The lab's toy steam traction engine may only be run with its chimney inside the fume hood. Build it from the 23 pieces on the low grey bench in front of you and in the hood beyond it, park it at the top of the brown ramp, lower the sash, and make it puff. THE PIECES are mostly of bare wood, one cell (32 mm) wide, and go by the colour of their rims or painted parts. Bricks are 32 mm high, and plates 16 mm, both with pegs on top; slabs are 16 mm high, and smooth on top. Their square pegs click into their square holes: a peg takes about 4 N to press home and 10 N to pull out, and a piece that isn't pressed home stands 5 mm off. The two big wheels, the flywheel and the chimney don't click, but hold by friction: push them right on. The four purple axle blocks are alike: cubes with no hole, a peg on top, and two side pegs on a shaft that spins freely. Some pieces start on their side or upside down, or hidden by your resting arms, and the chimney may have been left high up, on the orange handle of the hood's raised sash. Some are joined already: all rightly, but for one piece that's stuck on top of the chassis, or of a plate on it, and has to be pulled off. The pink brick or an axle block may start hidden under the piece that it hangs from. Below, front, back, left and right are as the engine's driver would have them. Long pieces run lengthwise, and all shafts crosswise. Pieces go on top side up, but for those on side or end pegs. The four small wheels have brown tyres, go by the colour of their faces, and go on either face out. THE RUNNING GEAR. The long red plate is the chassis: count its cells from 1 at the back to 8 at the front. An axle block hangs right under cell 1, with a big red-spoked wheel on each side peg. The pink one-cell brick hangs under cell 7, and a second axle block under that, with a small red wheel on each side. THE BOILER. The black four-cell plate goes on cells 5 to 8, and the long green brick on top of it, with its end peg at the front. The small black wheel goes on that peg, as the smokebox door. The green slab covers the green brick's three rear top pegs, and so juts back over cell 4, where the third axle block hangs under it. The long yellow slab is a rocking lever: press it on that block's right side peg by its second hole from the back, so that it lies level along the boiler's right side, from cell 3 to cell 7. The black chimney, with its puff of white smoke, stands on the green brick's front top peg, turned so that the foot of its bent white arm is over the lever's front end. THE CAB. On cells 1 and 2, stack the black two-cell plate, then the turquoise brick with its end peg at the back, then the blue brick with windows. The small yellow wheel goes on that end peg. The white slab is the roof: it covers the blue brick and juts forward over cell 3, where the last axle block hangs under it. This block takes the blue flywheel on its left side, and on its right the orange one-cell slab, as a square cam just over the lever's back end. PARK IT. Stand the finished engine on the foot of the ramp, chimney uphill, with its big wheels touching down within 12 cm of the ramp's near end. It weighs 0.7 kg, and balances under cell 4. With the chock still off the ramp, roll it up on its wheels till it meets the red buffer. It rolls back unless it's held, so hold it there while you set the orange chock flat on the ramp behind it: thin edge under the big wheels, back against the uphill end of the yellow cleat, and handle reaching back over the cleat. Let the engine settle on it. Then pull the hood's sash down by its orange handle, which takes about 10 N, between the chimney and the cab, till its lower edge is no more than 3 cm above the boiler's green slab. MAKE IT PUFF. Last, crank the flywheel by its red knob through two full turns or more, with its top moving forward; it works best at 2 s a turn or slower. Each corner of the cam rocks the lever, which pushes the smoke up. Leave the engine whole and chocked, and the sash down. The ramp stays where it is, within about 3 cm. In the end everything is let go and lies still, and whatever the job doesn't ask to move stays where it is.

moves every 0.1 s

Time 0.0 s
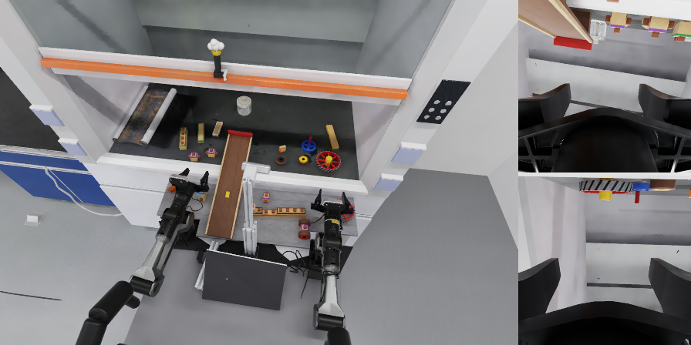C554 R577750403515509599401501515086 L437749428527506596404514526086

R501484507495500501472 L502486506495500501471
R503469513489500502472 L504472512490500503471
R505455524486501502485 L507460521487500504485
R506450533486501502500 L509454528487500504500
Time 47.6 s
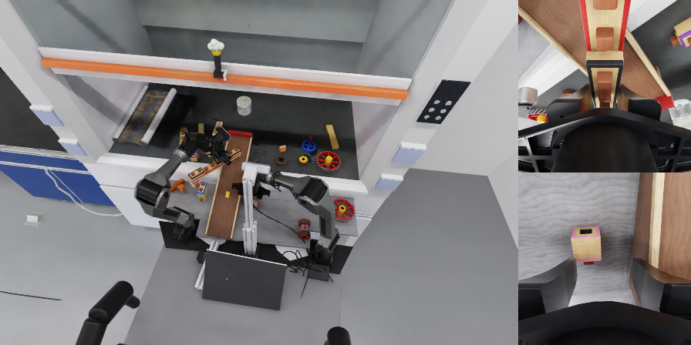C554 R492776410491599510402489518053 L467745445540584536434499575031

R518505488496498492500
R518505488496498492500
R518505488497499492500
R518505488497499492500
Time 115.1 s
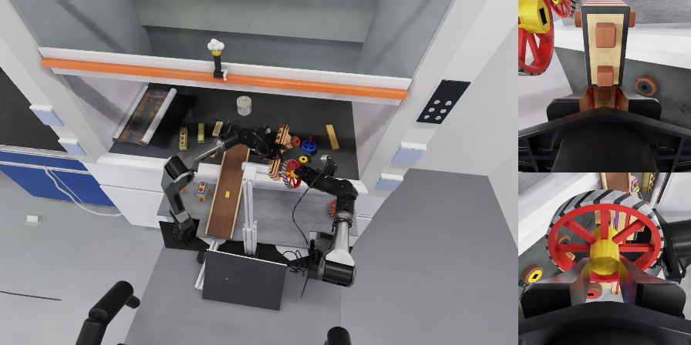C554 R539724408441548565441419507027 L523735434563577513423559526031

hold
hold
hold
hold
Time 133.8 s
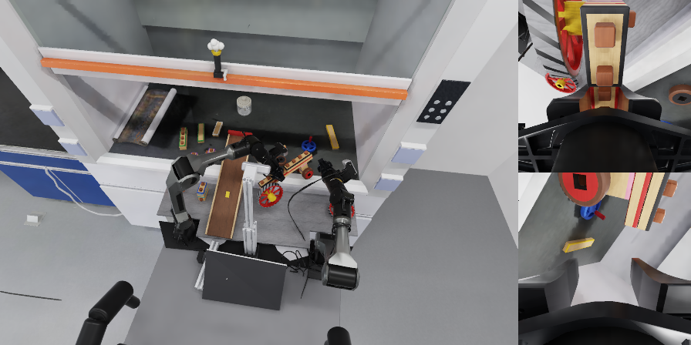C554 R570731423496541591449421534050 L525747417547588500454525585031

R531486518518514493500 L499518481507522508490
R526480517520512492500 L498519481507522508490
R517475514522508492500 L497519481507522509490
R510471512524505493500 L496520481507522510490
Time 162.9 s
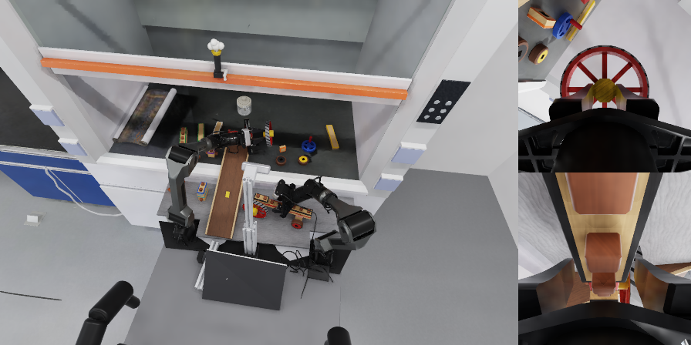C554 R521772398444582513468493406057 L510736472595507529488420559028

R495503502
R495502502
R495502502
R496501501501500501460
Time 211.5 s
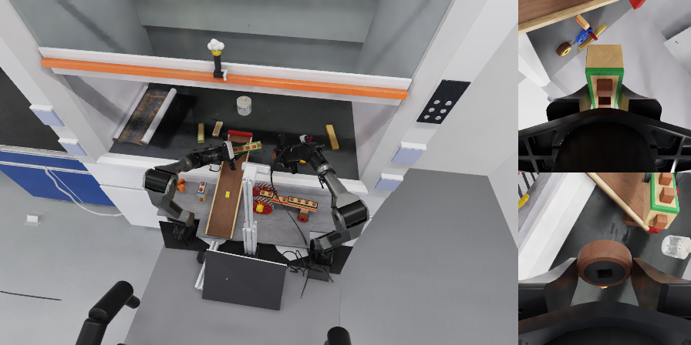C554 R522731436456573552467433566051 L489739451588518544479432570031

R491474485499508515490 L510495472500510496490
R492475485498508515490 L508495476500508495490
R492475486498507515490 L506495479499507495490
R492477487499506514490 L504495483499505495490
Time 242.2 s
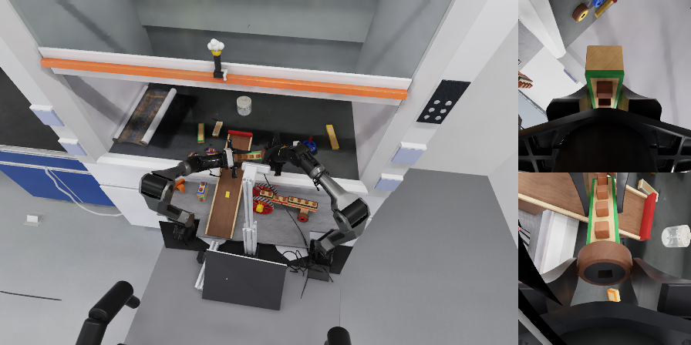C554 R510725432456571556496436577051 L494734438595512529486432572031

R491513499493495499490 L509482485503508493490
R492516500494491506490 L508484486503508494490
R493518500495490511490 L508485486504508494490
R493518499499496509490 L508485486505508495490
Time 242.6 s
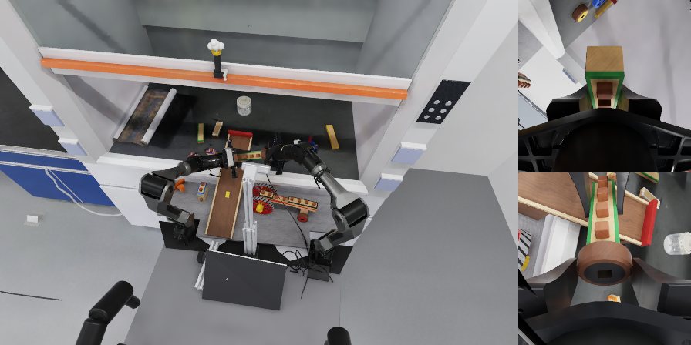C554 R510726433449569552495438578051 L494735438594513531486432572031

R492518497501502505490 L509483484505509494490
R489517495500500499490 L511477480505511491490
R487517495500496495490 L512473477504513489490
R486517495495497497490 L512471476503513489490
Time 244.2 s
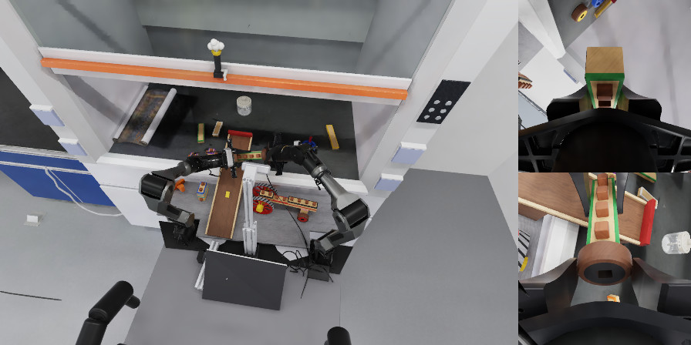C554 R510725432450569553496437577051 L494734438595512530486431571031

R502500500501501500490 L496512509497497503490
R502499501 L495515511497496504490
R503498501 L495516512497495504490
R502498501505499499490 L495516511497495504490
R502498501508497498490 L495516511497495504490
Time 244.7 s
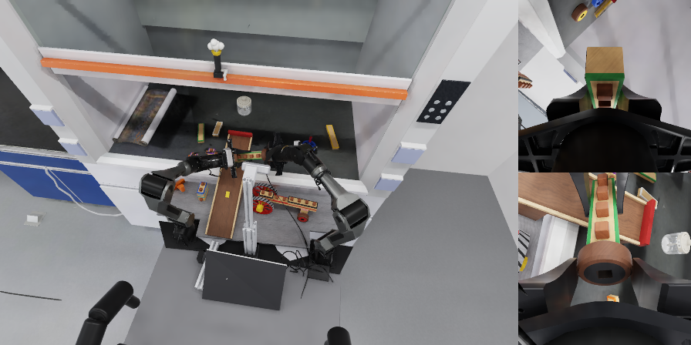C554 R510725432450568554495436577051 L494734438595512530486431571031

R502498501501501501490 L495516511497495504490
R503499501493505504490 L495516511496495504490
R502498501496503502490 L495516511496495504490
R502499501501501500490 L495516512496495504490
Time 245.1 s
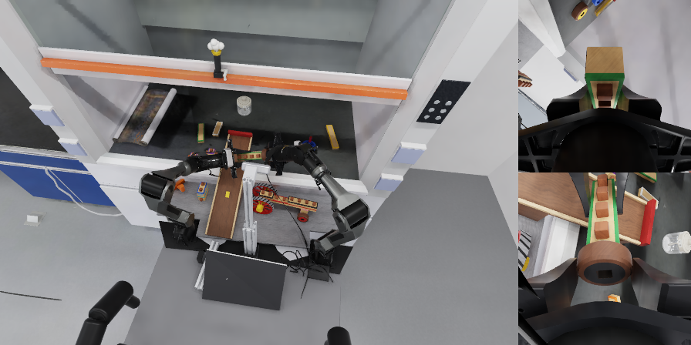C554 R510725432450569553496437578051 L494734438595512529486432572031

R501500502 L494516512497495504490
R501499502 L495515512497495504490
R502498502 L495513511498495504490
R502496501 L495511510498496503490
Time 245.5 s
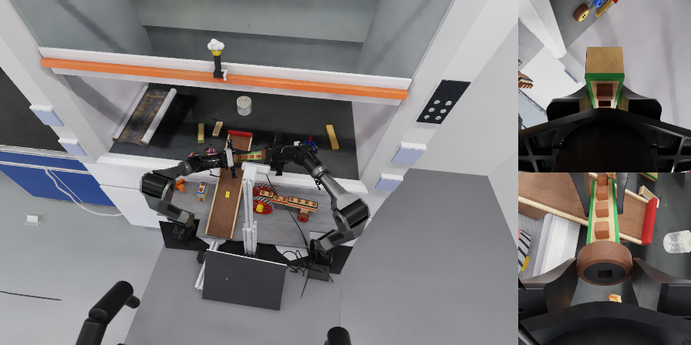C554 R510726432451569553496437578051 L494735438595512529487432572031

R502496501 L495510509498496503490
R502495501 L495509508498496503490
R502495501 L496508507499496503490
R501495500 L496507507499497503490
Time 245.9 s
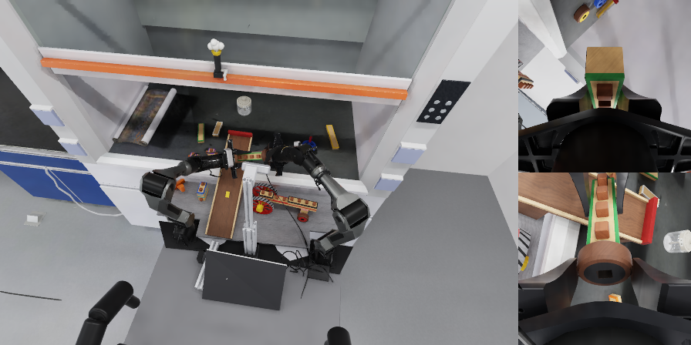C554 R510727433451569553496437578051 L494735438595512529487432572031

R501495500 L496507506499497503490
R501495499 L496506506499497502490
R501495500 L497506505499497502490
R500495499 L497506505499497502490
R500496499 L497506505499498502490
R500496499 L497505504
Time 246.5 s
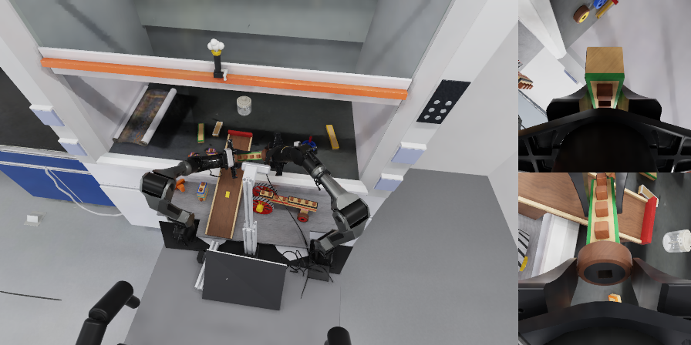C554 R510727433451569554496437577051 L494735439595512529486432572031

R501496499 L497504504
R501497499 L498504503
R501497499 L498504503
R500497499 L498504503
R500497499 L498504503
R500497499 L498504503
R501497499 L498504503
R501497499 L498504503
R500498499 L498504503
R500498499 L498503503
R500498499 L498504503
R500498500 L498504503
L498504503
L498504503
R499500499 L499501501
R498501499 L500499499500500500490
R498502500499499500490 L501499499
R498503500 L501497498501501500490
R497504499 L502496497501502499490
R497504499 L502496497
R498504500 L502496497
R498504500 L502496497
R498504500 L502496497
R498504500 L502496497
R498503500 L502496497
R498503500 L502496497
R498503500 L502497498
R499503500 L501497498
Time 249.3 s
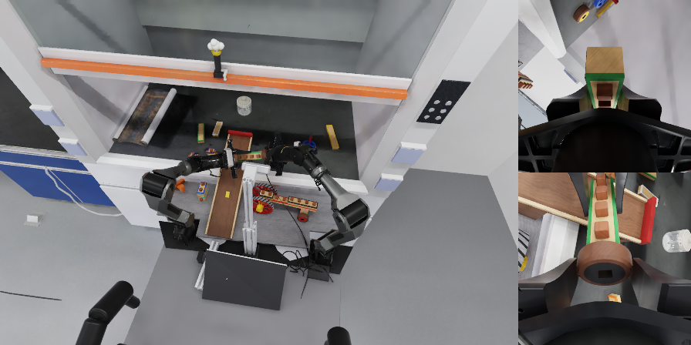C554 R510726433451568554496437577051 L494735438595512529486432572031

R499503500 L501497498
R499502500 L501497498
R499502500 L501497498
R499502500 L501497498
L501497498
L501497499
L501498499
L501498498
L501498498
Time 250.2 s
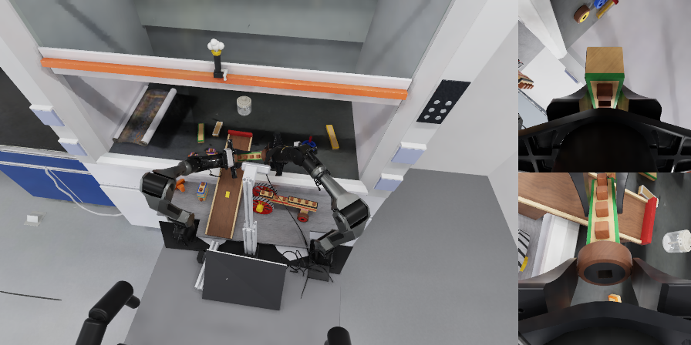C554 R510727433451568554496437577051 L494735438595513529487432572031

R499501500499500500524 L501498499
R499501500499500500524 L501498499
R500501500499501500516 L502497498
R504502502 L503494494503503498490
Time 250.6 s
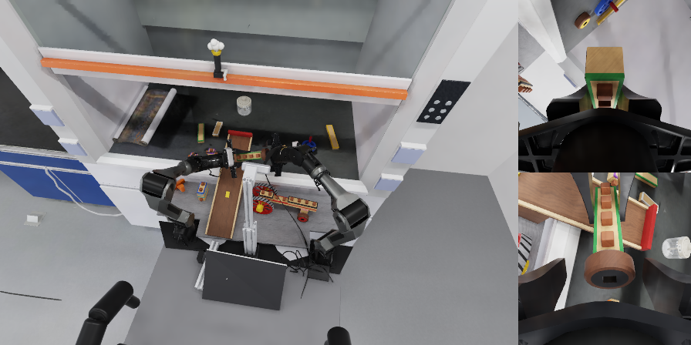C554 R508726432449568553494436577074 L493737440594515531486434574031

R504502503 L503494494503503498490
R504502503 L503494494503503498490
R504502502 L502495496502502498490
R509495496 L502496497
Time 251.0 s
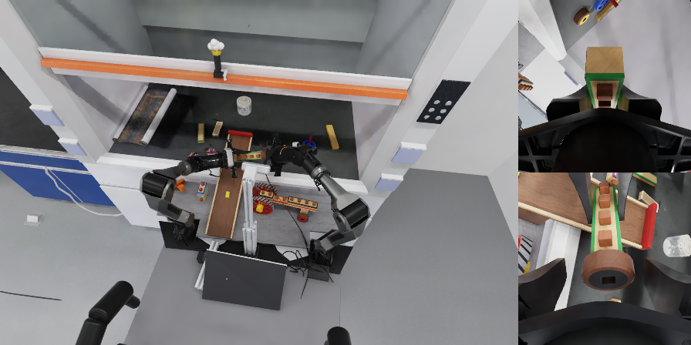C554 R508726432449568553496437578074 L494736439595513530486433573031

R514488490 L501498498
R517476486501501500500
R517467486503500501500
R513473490
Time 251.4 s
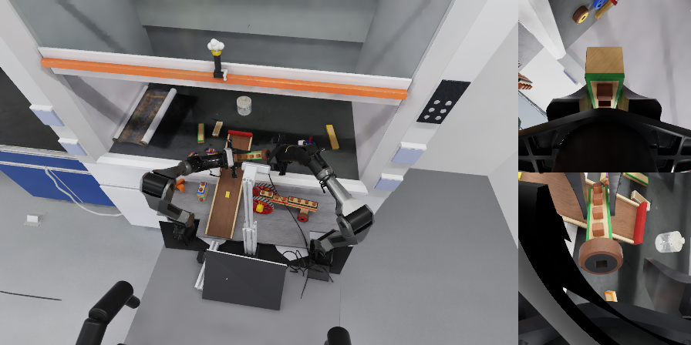C554 R513717428449566555498435576074 L494735439595512530486432572031

R508471494504500502500 L504496512501496501490
R505467497506500502500 L507492525503492501490
R504462499509500503500 L509490536504488502490
R503459500510500504500 L510490544503485502490
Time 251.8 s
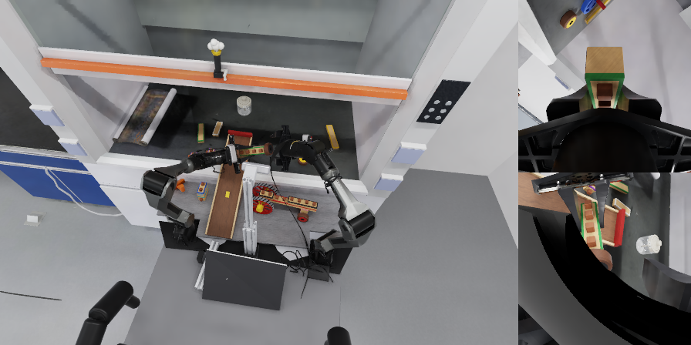C554 R514705427446559560501429570074 L497732445592511537481430569031

R503459501510501505500 L511491546502484503490
R503459502510501505500 L511490547501483503490
R503472502507501503500 L507492533501488503490
R504472501507501503500 L509493529500488503490
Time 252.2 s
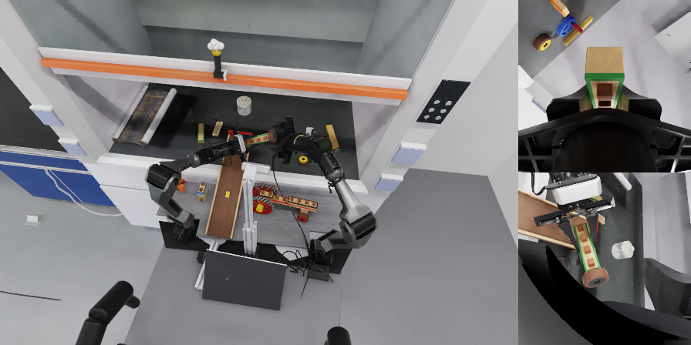C554 R515692427443549566506422563074 L500731458585514551472430565031

R504468500508501504500 L513493529499487504490
R505460499510501505500 L517492533498486505490
R505456497511501505500 L520495529494486506490
R506456496511501505500 L524497523492487507490
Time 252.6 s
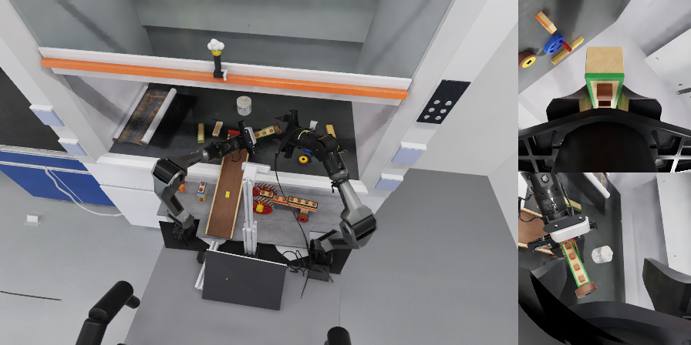C554 R516679426441538571511416554074 L506732468575522563465433565031

R505465497509501504500 L522497515493490506490
R505468496509501504500 L526501504491493507490
R505469496509501504500 L530503495489495508490
R504475498507501503500 L525499493492498506490
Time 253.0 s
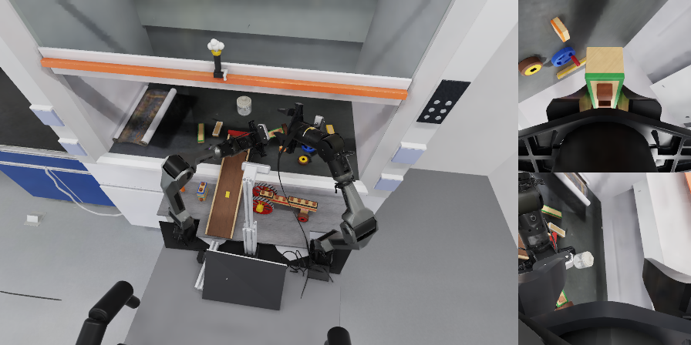C554 R518668423440528574515412546074 L516738470566539564463442573031

R503485501505501502500 L524498486492500506490
R501494504 L524497481492502506490
R500499505 L524496479492504506490
R500499506 L524496474493506506490
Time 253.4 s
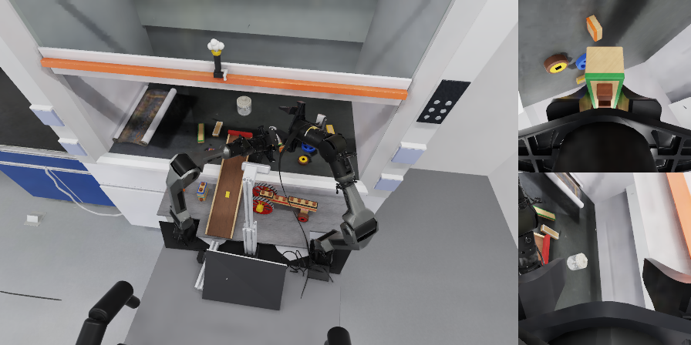C554 R518666422439526575516412544074 L524743463563554556467453582031

R500499506 L523495472493507506490
R500499506 L523495470493507506490
R499499505 L522493467494508505490
R499499504 L520492466494509505490
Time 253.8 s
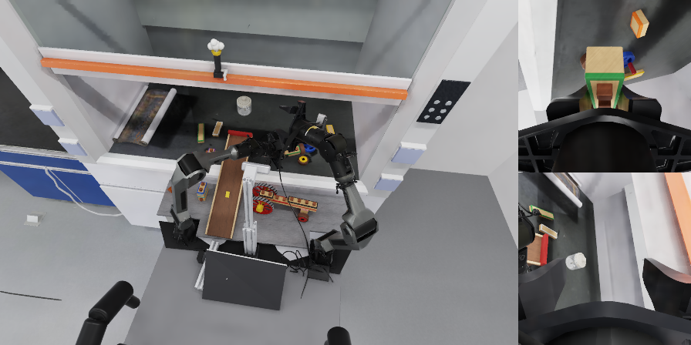C554 R519665423440525576517411543074 L533748452563566542475465591031

R498501504 L518491466495510505490
R498501503 L511488477498507503490
R499502503 L509487476498508503490
R499503502 L509487473498509503490
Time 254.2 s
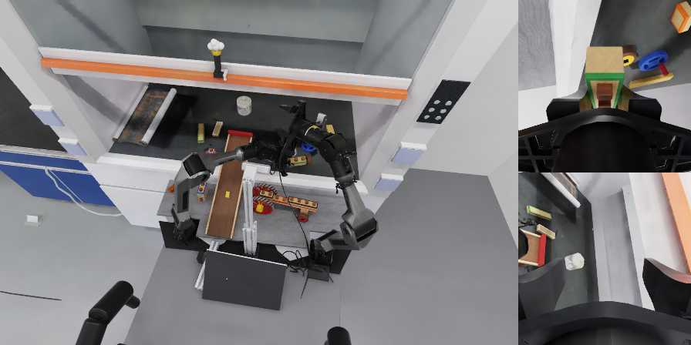C554 R519665423440525576517411542074 L539751441563572529484475596031

R499502502 L512488466496510504490
R499502501 L508487474499508503490
L506486473498509503490
L505486470497510503490
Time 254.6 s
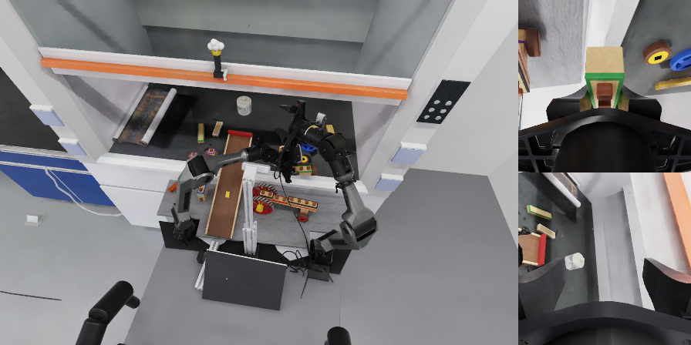C554 R518665424440525576517411542074 L544752430562577517493484599031

L507486463496512503490
L503486472498510502490
L502486471498510502490
L501485467497511502490
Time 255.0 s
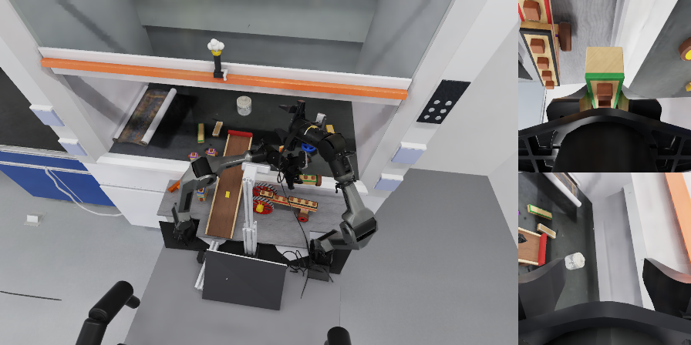C554 R519666424440525576517411542074 L548753419561579504503493600031

L502485461496513503490
L500485460496513503490
L498486464496512502490
L496487471497511502490
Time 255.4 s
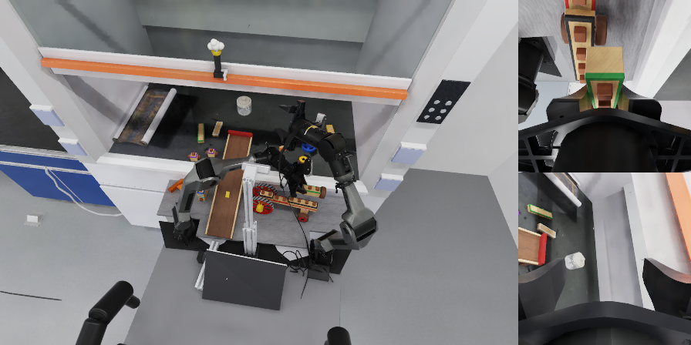C554 R519666424440525576516411542074 L551753407558581489515503599031

L494487482500508501490
L493490487501507501490
L493493490502505500490
L493495491501505500490
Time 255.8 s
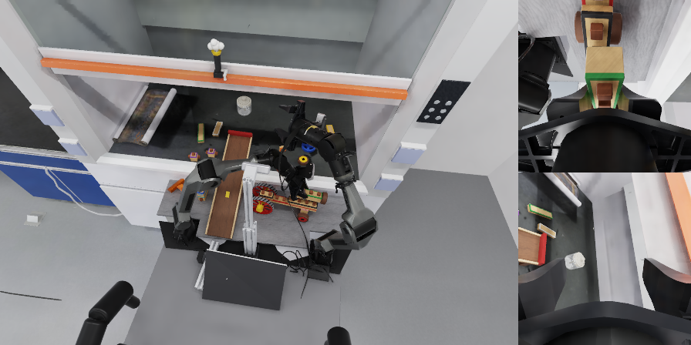C554 R519666424440525576516411542074 L552754402557581484519506598031

L492496492502505500490
L492496496502504500490
L492496498503503500490
L493496499503502500490
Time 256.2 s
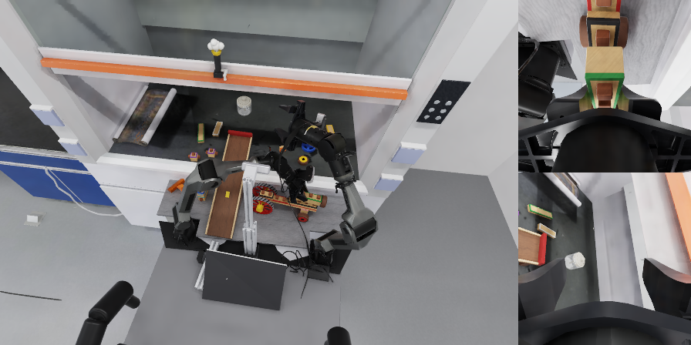C554 R519666424440525576517411543074 L551757401556581482521507598031

L493497499503502500490
L492495499503502500490
L492492499503503500490
L491492500503503501490
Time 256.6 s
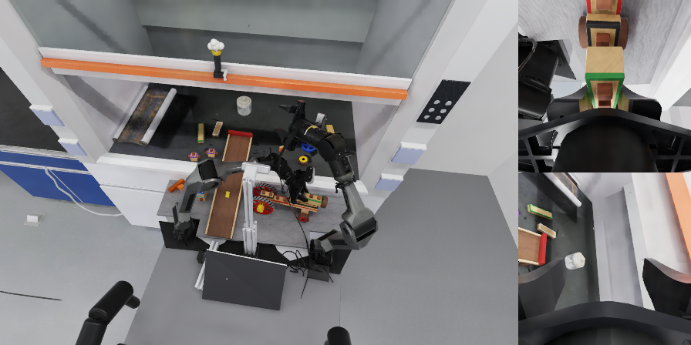C554 R519666424440525576517411543074 L552758401557580483520507598031

L490492500503503501490
L490492500503503501490
L490492500503503501490
L490493500503503501490
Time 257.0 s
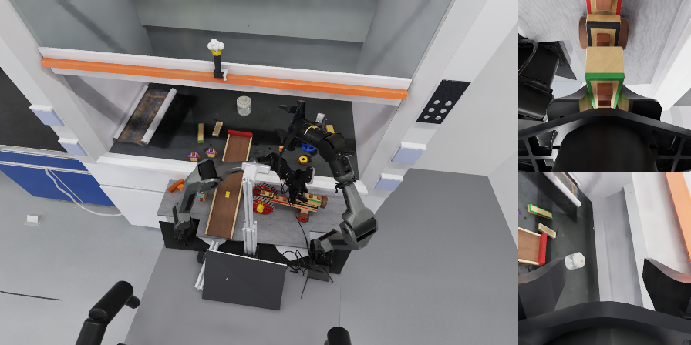C554 R519666424440525576517411543074 L551758400557580483521506597031

L492493500502502501490
L495494501
L498495501
L500496501
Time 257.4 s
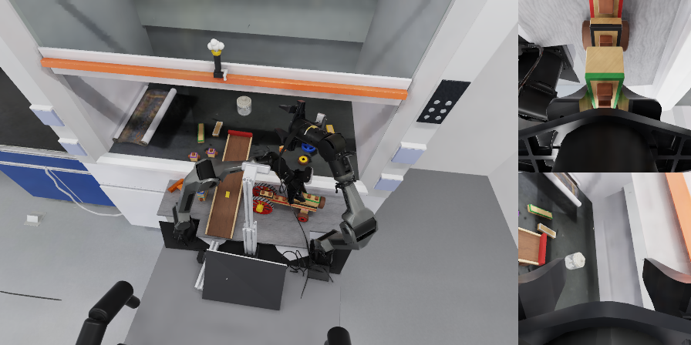C554 R519666424440525576517411543074 L550756400556581483523505597031

L501498501
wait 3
L500500501500499499490
L499501502500499498490
L499501502
